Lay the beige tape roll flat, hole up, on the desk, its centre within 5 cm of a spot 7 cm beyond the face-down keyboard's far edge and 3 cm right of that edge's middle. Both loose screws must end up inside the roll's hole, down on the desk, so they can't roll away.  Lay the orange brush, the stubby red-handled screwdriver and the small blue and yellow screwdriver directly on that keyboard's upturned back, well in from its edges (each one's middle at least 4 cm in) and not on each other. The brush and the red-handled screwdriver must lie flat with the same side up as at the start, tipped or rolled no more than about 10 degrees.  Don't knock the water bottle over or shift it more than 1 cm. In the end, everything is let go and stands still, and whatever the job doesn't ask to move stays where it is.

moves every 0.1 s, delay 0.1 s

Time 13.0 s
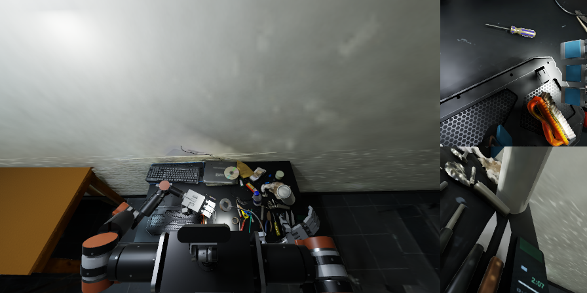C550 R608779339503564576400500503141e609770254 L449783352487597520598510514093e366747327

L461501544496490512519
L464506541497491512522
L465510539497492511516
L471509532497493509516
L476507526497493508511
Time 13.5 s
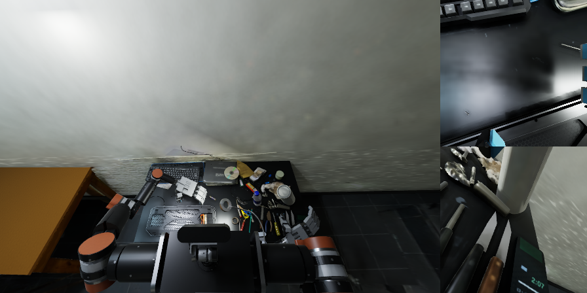C550 R608779339503564576400500503141e609770254 L429787373464593509590532529130e365734336

L483505520498495506511
L488503514499497504507
L494501507
hold
hold
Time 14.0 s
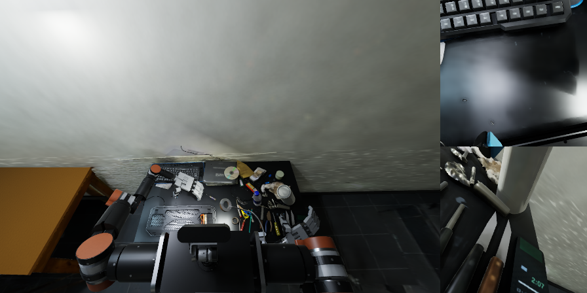C550 R608779339503564576400500503141e609770254 L424788380458590505586539533139e368728340

hold
L501504500
L501508500
L502509500
L503509499
L508505495
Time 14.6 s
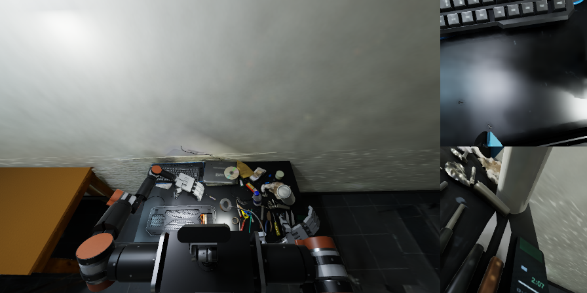C550 R608779339503564576400500503141e609770254 L424792380458590505586539533139e369729339

L513502491
L513501489
L511501488
L510501488
L509501489
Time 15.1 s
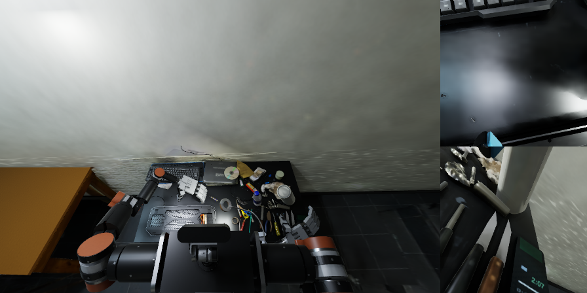C550 R608779339503564576400500503141e609770254 L431792374458590505586539533139e368733337

L504501495
hold
hold
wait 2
L498500504
L495500509
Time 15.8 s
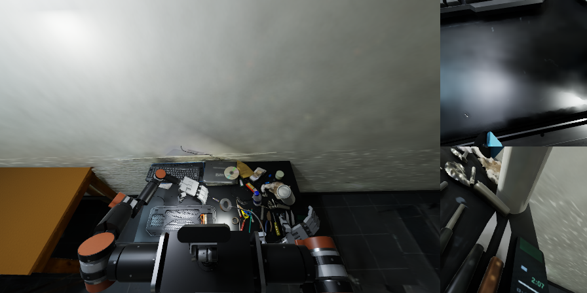C550 R608779339503564576400500503141e609770254 L432793373458590505586539532139e368735336

L503500502
L510500494
L510500492
L508500492
L504501495
